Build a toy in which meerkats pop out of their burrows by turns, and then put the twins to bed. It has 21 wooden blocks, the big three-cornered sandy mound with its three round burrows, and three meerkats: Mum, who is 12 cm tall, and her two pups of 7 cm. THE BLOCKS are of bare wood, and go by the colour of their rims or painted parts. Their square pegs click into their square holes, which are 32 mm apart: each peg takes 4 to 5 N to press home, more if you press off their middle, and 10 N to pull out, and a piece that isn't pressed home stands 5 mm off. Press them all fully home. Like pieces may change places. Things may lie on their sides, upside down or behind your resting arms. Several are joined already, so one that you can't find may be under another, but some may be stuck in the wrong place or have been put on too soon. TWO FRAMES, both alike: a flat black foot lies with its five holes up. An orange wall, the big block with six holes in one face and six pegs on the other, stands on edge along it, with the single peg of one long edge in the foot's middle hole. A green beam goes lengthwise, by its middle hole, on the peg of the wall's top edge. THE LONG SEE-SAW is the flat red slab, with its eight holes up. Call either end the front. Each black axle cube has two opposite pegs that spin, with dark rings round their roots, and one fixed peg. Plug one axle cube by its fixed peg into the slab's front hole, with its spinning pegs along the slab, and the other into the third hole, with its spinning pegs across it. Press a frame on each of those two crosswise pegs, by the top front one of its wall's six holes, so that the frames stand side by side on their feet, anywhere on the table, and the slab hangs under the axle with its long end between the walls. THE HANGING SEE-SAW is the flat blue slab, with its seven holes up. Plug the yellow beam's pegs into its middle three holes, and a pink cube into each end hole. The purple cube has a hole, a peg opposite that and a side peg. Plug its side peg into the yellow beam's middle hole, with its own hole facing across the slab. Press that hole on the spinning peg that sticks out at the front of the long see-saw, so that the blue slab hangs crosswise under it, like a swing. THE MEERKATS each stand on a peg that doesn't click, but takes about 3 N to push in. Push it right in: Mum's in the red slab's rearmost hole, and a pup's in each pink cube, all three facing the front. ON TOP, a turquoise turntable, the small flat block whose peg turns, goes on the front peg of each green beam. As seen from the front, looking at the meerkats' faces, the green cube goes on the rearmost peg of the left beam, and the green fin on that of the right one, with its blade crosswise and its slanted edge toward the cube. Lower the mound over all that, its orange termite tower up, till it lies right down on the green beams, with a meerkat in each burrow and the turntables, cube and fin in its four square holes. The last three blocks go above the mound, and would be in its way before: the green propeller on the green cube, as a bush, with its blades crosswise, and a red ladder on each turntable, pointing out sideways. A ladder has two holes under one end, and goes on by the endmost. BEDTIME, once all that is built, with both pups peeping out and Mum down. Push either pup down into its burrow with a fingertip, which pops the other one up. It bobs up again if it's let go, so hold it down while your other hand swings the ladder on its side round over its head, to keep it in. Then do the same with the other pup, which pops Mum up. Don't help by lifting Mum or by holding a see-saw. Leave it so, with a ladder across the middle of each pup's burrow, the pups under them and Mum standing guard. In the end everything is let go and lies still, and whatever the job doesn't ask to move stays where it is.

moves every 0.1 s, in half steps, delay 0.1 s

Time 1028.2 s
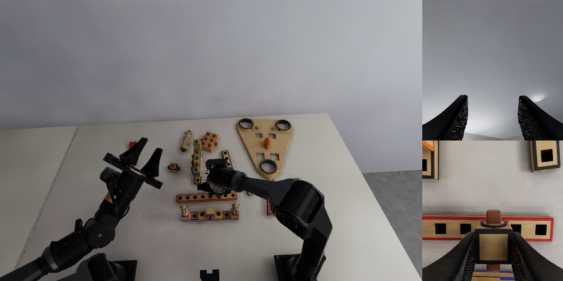C553 R505706345499596526600500505031 L462613335543474587447415501046

R498506499
R498504499
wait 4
R498506499
R497510498497500498490
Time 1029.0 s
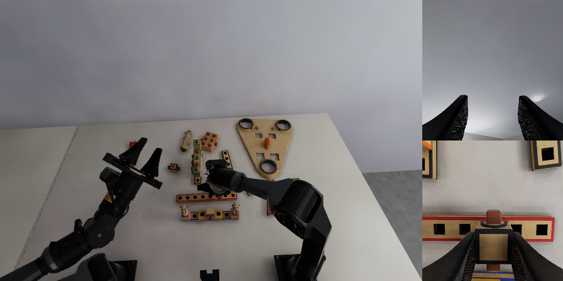C553 R505707345499597526600499505031 L462613335543474587446416501046

R497512498
R496512499496500499490
R496504499
R494500501
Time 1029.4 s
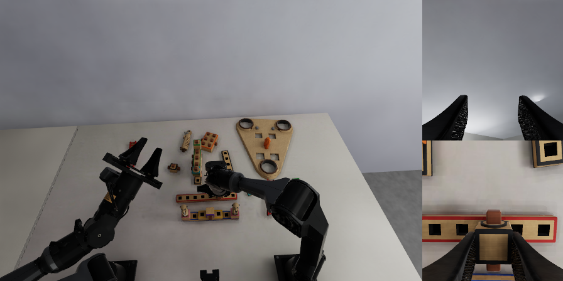C553 R505710345501597525600498505031 L462613335543474587446416501046

R494496501
R494496501
R496496502
R496496502
R496496502
R494496501
R494496501
R496496502
R497498500
